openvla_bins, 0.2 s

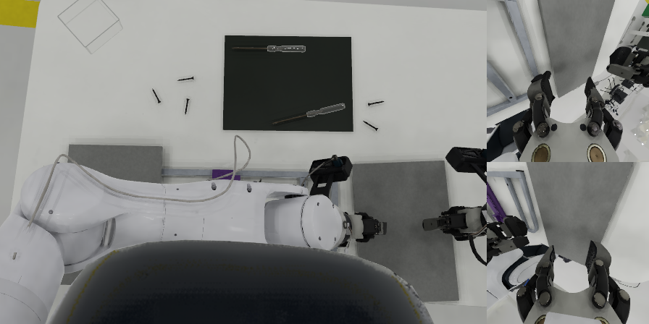R 352 112 976, -44 18 88, 90 2 44, 60. L 216 120 977, 57 12 81, 82 -14 -56, 60. Camera 1062, 0 -18 -98

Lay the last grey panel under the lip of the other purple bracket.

145 130 132 128 128 128 127 129 129 128 128 128 128 127
